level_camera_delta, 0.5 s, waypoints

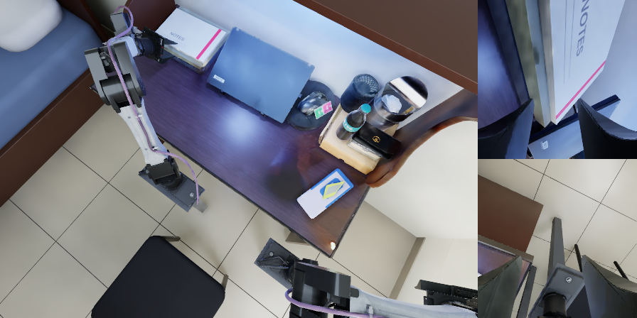R 429 641 -151, 40 91 -8, -18 0 -98, 62. L -261 768 696, 42 62 66, 34 -78 53, 46. Camera 853, 0 95 31, 100 0 0

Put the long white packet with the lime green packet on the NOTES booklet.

R500500500500500500499 L503439419516523527540
